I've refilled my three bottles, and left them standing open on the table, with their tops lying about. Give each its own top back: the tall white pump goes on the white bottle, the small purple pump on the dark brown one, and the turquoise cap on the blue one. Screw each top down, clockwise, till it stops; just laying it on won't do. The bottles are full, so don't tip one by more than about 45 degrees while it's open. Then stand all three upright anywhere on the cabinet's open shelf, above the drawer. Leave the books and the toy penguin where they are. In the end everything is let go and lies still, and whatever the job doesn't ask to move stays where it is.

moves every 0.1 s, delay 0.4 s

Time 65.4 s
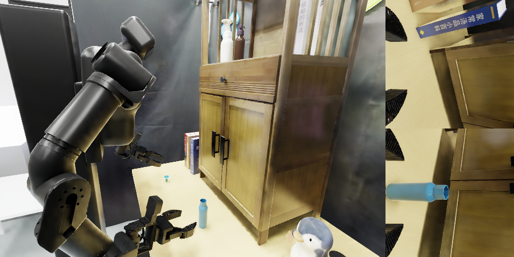C516 R496640408571526566568500427085e427557337 L454629506590543511510505401067e388537540

L492517503500495499500
L493517504500494499500
L493517502500494499500
L494514502500495500500
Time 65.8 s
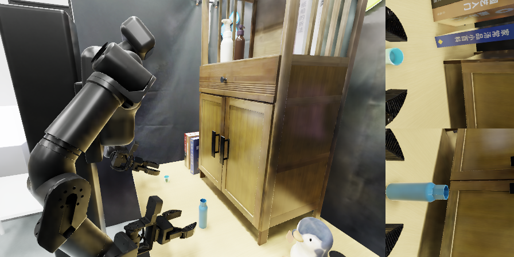C516 R496640408571526566568500427085e427557337 L450641507589540524525502403067e387551528

L494512502500496500500
L496509502
L496508501500498500500
L497506502500497500500e493505488
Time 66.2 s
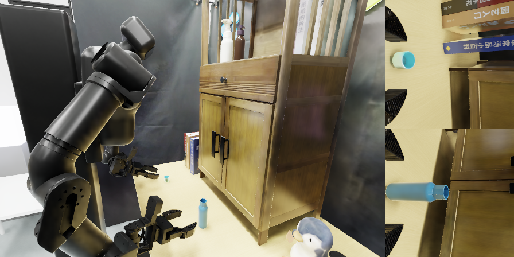C516 R496640408571526566568500427085e427557337 L448647508587538531533501406067e387557521

L497506500e493505487
L495507503501497500500
L497506502
L498504500
